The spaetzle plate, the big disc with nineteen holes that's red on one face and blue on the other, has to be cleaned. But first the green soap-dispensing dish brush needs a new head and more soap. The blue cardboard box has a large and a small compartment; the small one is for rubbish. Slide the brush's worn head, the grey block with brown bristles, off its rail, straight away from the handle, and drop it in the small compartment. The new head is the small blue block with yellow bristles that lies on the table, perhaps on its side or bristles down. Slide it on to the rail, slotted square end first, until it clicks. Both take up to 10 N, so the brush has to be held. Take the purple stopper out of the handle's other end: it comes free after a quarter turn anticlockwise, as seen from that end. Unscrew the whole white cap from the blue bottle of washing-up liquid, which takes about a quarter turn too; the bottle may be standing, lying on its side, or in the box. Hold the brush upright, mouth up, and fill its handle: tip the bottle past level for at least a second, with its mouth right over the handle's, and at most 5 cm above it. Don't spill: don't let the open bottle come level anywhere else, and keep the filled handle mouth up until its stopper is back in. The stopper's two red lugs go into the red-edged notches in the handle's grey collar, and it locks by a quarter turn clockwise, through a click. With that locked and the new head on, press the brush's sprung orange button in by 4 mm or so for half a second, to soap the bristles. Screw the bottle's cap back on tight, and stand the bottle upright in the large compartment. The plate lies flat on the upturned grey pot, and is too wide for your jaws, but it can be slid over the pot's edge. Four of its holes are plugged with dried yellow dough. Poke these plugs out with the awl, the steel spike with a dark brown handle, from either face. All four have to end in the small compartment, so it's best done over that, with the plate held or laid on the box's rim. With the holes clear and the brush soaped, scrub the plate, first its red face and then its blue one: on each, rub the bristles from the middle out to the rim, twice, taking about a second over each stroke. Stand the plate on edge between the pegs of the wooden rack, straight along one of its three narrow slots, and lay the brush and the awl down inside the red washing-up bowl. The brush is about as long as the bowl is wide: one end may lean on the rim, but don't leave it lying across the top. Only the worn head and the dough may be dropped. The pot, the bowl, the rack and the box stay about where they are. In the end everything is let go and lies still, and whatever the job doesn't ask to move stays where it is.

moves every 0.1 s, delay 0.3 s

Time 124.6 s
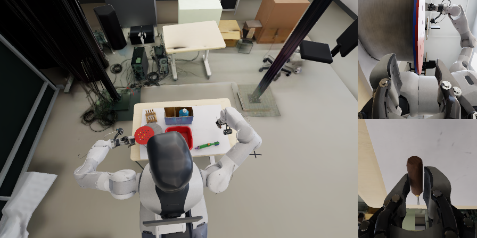C561 R588808407498599512402500479018e596702333 L412797369594510533510401503050e363742289

hold
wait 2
R491493499497504504490 L504500503
R482486498495509507490 L509500505
R469474501493516511490 L513500505
R458465500490521515490 L513500503
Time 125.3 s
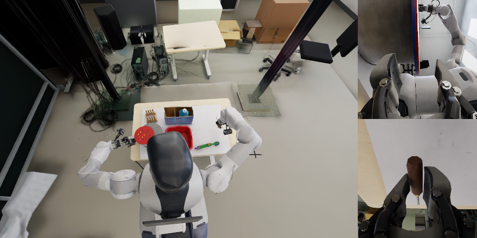C561 R587808407497599511402499480018e596702333 L412797370594502534502400500049e366747290

R452459503489522517490 L509500501500501499460
R451459502488523518490 L504500500500500500460
R450460503488523518490 L502500500500500500462
R450462502487523518490 L501501499500501500482
R449462503487523519490 L501501499500501500494
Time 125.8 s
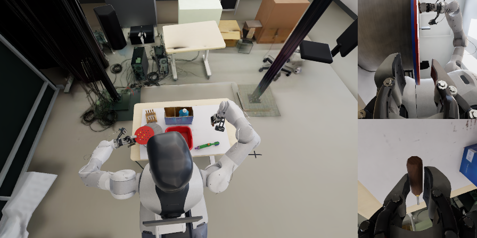C561 R570795405476597499403476511018e595701334 L416797372594502534502400499037e366748291

R450463503487523519490e506507499 L501501499500500500494
R453465504487521518490e507509499 L502489500500500500494
R453468503488519518490 L502479500
R456472504489518517490 L515469511
R460474503489516516490 L529465522
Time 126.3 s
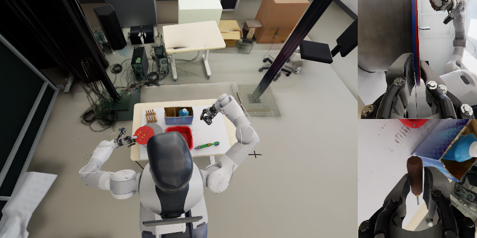C561 R542773407440580496434454560018e595701334 L417796372594502534502400499006e366748291

R461475504488516515490 L542464530502500498494e503504508
R460476504488516515490e497495500 L545468534502499497494e507511512
R460478504488515515490e494492501 L549471536502497496494
R462480506488515514490 L550474536501497498494
R459480508487516515490 L552477536500496498494
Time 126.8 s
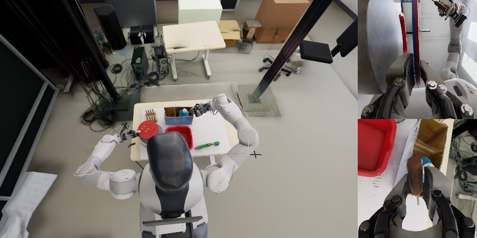C561 R520757410418558506474455585018e597704334 L428784381593502536502400500006e365744292

R456480509485517515490 L552481536500495498494
R454482510484517516490 L554486534499493498494
R453483512484517516490 L554488534499491498494e524522521
R453489512484516516490e488509514 L553491531499490498494e527524520
R454493511484515515490e487514516 L549491531498489497494
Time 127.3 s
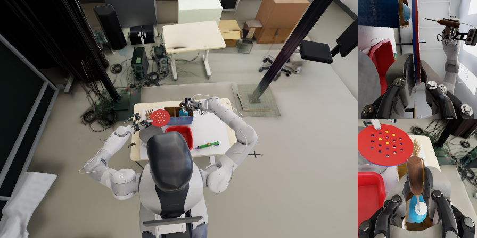C561 R501746415409536521511472595018e594701335 L450775398590500544499400501006e370750301

R472507505489508509490 L537495522498491499494
R488519498496501502490 L528495514499494499494
R499517500 L514498506
R500509500 L507498501
R500503499 L502499500
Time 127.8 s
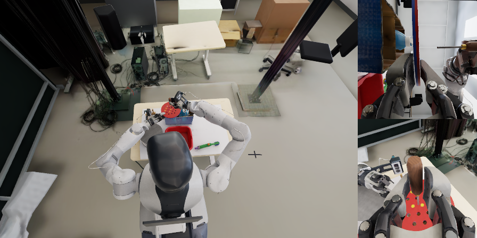C561 R480740422410519539540503592018e587704341 L474772416579501562497400505006e382759311

R500503499 L502498500
R500503499 L502498500
R500503500 L502498499
R500503500 L502498499
R500502500 L502498499
R500502500 L501499499
R500502500 L501499499
R500502500
R500502500
R500502500
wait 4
R501505500500501501490
